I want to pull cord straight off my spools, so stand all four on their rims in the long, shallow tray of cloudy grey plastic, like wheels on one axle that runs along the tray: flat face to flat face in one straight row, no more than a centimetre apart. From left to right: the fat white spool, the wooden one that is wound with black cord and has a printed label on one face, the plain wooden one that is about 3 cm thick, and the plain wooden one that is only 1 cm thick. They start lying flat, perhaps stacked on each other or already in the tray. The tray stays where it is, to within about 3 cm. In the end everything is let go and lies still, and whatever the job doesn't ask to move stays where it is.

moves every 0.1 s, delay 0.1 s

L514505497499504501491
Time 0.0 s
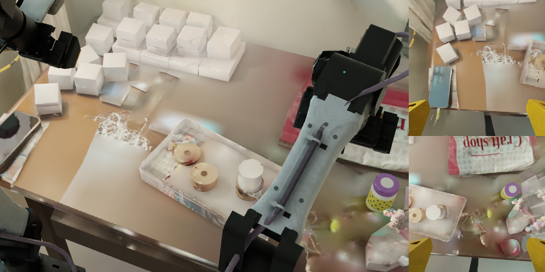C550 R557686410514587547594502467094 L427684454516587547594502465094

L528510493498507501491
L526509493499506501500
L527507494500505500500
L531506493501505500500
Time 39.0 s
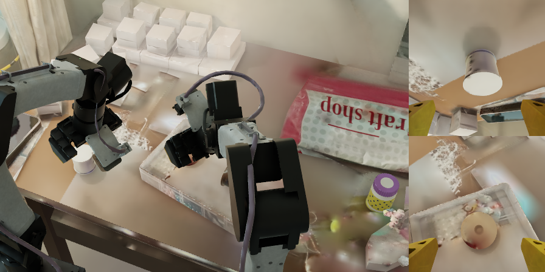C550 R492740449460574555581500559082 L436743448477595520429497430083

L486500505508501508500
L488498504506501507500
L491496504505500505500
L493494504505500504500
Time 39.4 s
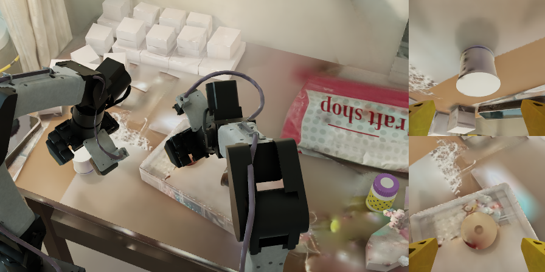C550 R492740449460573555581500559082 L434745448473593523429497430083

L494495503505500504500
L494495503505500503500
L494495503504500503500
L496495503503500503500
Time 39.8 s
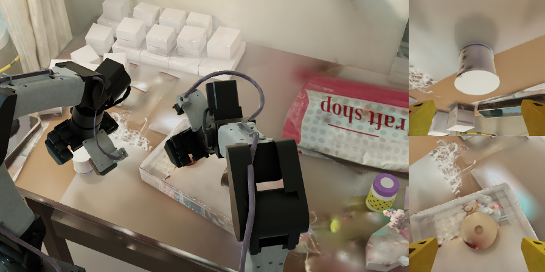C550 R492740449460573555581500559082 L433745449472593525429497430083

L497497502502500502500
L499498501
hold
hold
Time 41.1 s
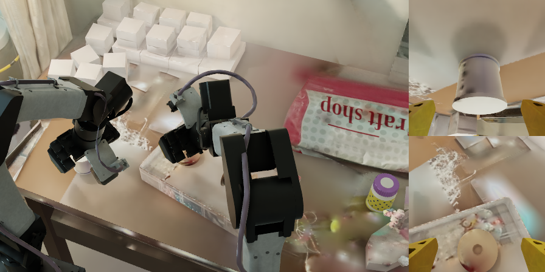C550 R488742455458570558580498560082 L433752449472591530428500431083

R503533489493502499500 L498516497497499501500
R503534487492502498500 L498512497497499501500
R503532489493502498500 L498509497497499501500
R503533489493502498500 L498507497497499501500
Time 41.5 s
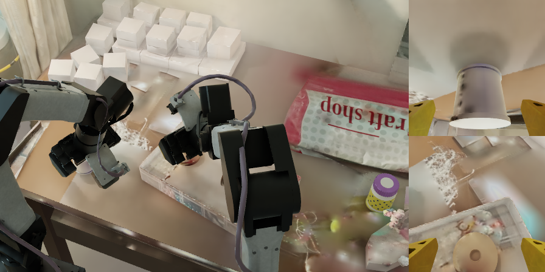C550 R488745456458569558580498560082 L433755449472591530428500431083

R502534488493502498500 L498507497497499501500
R502533488493501499500 L498507497497498501500
R502532488493501499500 L498506498
R503529487493501499500 L499503499
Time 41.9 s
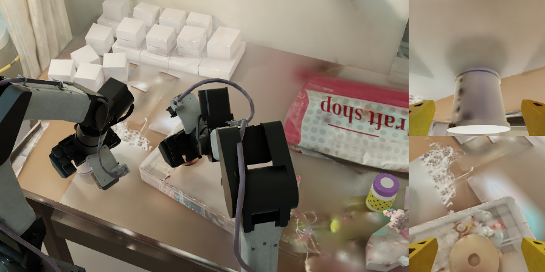C550 R488748457458569559580497560082 L433756449471591529428498431083

R503526486493501499500
R503524486493502499500
R503523487493502499500
R503523487493501499500
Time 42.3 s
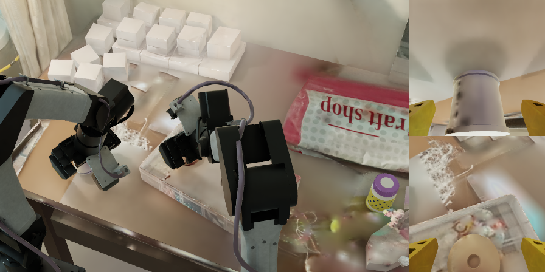C550 R488750457458569559580498560082 L433757449470591527428498430083

R502519489494501499500
R501511494496501499500
R501505497
R500502499
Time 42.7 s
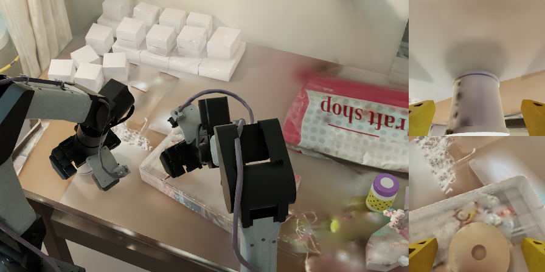C550 R488755454459572555581501559082 L433757449470591527428497430083

R501502499
hold
hold
hold
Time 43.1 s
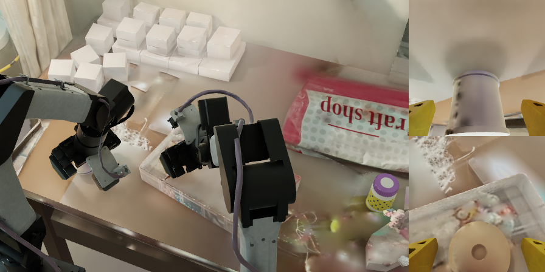C550 R489755454459573555581501559082 L433757449470591527428497430083

hold
hold
R500499500500500500460 L501499501500501500460
R500499500500500500460 L501499501501501500460
R500499500501500500480 L501499501501501500472
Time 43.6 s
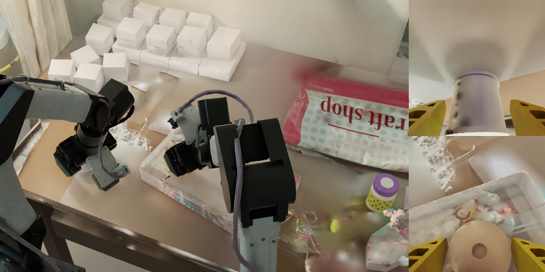C550 R489755453460573555581501559062 L433757449470591527428497430062

R500499501501500500486 L500500500500500500486
R500499501501500500486 L499500500500500500487
R500499501501500500485 L500500500500500500487
hold
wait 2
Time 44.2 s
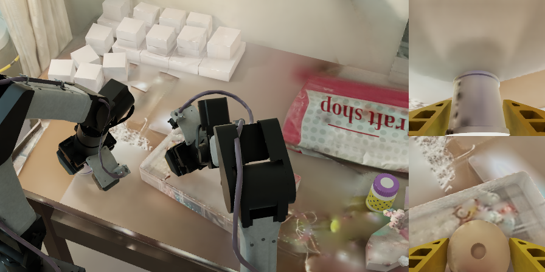C550 R489755453460573555581501559057 L433757449470591527428497430048

hold
R500489500498503502490 L500492500499500499490
R500479499496505504490 L501484500
R501471500492511508490 L505475502497500494490
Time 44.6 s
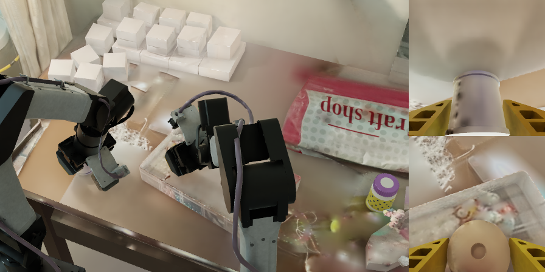C550 R489755453460574554582502558057 L432756448469592526429495430048

R501464502491516511490 L508468506496499489490
R501458507492519514490 L511465507495498485490
R502452511494520515490 L514467506495499483490
R502448512494521515490 L518470504494499483490
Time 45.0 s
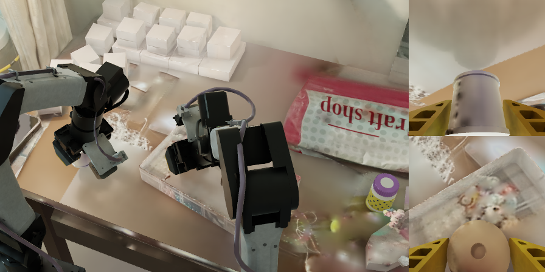C550 R490754449461579547587515547057 L433749448473595518430493429048

R502447511494521516490 L521471503494500483490
R504448510494522516490 L525474503493499482490
R506449509494522516490 L528479501492499482490
R506450508494521517490 L531486500491499483490
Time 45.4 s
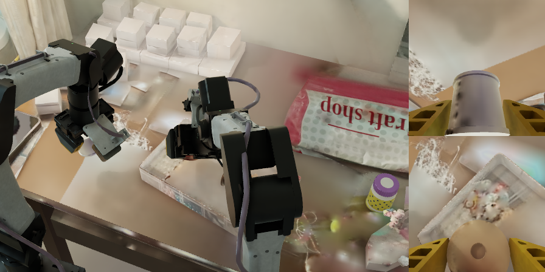C550 R491745448462581544592531522057 L438739448489599508431498428048

R506450507494521517490 L532491499490499483490
R508451505493521517490 L533493499490498484490
R509452503493521517490 L535493498489497483490
R511453502494521517490 L536493498489497483490
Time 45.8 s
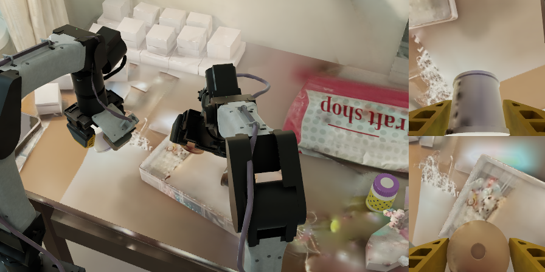C550 R493738446461583541590544497057 L447737448503600497431500427048

R512455500494521517490 L536494497489497483490
R514458498494521517490 L537494497489497483490
R515460497493520516490 L538495496489497483490
R515462496493520516490 L539495495488497483490
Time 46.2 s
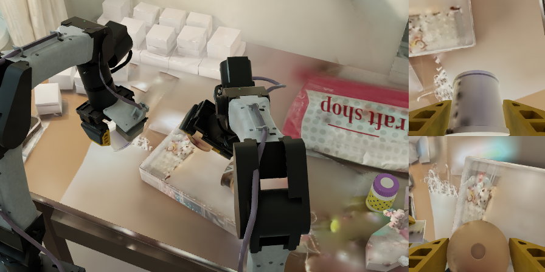C550 R498733443460583538580552471057 L455736448517598487433501425048

R515463496494520516490 L538495494488497483490
R516465495494520516490 L539495494488497483490
R517467494494520516490 L539494495488497483490
R517470493494520516490 L539494495488498483490
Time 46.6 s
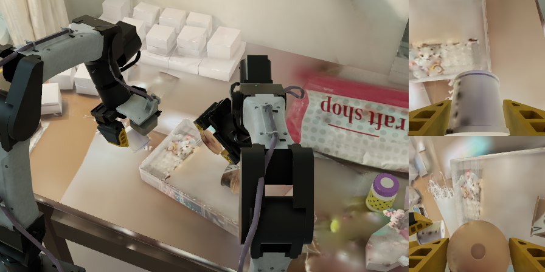C550 R504729439457583536564556448057 L465736447530592476435501424048

R516472492493519516490 L539495495488498483490
R516475490492519516490 L539496495488497483490
R516478490492519515490 L539496495488497482490
R516480490492519515490 L539496496488497482490
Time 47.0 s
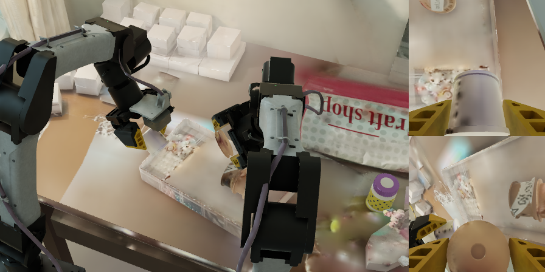C550 R510727435454581535544556429057 L474737445542584466437500422048

R516482488492519515490 L539497496487497482490
R516486487491519515490 L539498496487497482490
R516489485490519515490 L538499495487497482490
R515493484489519516490 L537499494487497482490
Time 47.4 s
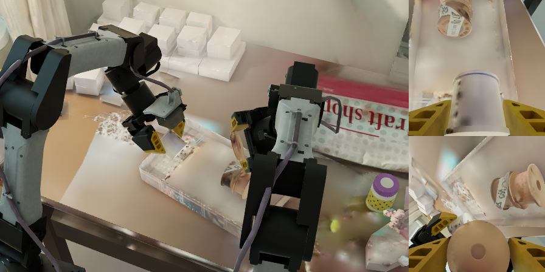C550 R516725432451579536521551416057 L484739444554574459439500421048

R515495485490519516490 L535500493486498482490
R513497486490519515490 L533504491485498483490
R512498486490519515490 L531507490484498483490
R511500487490519515490 L528509488484498484490
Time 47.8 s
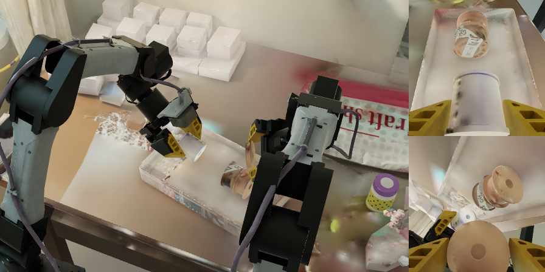C550 R522728427448577536496540408057 L494742445565561455441503419048

R510503488489519515490 L524513485482498485490
R508505490489519515490 L515509485484499490490
R507508491489519516490 L508503485486499494490
R506510493489519515490 L504498489491499495490
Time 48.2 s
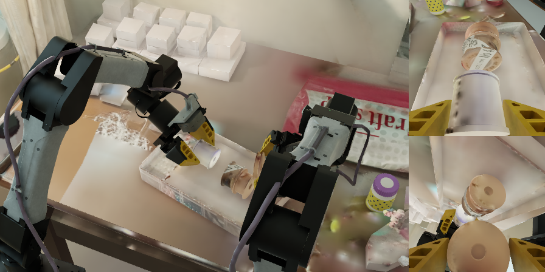C550 R526732423445575536473526407057 L500746443572548450443502418048

R505510496490517514490 L503497491493500496490
R503509498491514512490 L502498491494500497490
R502504499494510509490 L502498492495500498490
R501502500496508508490 L501500492496500499490
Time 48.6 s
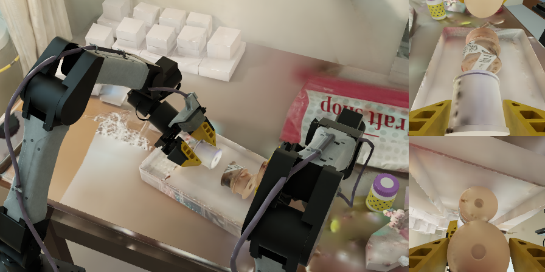C550 R528736421443573538457512411057 L501746442574544449443500418048

R501502500496508508490 L501500496
R501504499495509508490
R501505499495509508490
R502505500495509508490
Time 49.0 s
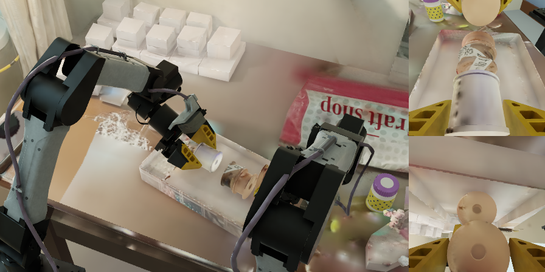C550 R528738421442572538451507413057 L501746441574542448443498418048

R501503500496507507490
R501500500498505506490
R500497500500503505490
R500497501501502504490
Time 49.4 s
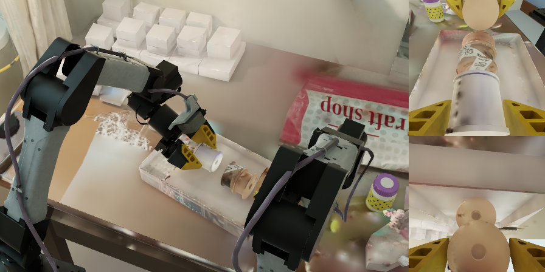C550 R528740420442572538445500416057 L501746441574542448443498418048

R500497501501502503490
R500497501501502503490
R500497501500501503490
R500497501
